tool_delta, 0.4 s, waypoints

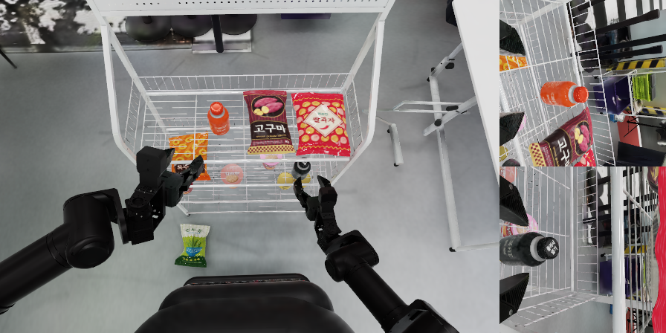R 210 1032 309, -8 50 86, 100 3 7, 61. L -160 749 289, 20 59 78, 97 0 -25, 65. Camera 915, 0 95 32, 100 0 0

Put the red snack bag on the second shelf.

R526499447496499550480 L500500500499500501501
